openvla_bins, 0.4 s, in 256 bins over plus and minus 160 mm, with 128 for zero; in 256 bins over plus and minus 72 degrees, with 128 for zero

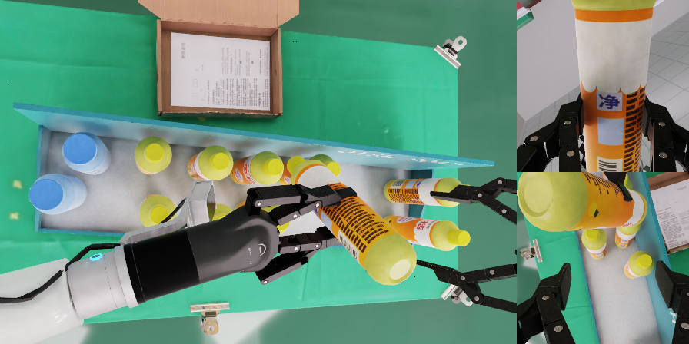R 189 63 487, -74 -11 67, 26 -96 13, 72. L 101 46 519, 94 -24 26, -7 -84 -54, 45. Camera 889, 26 -3 -96

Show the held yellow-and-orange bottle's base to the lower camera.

128 135 125 124 147 125 171 127 128 128 127 128 128 76
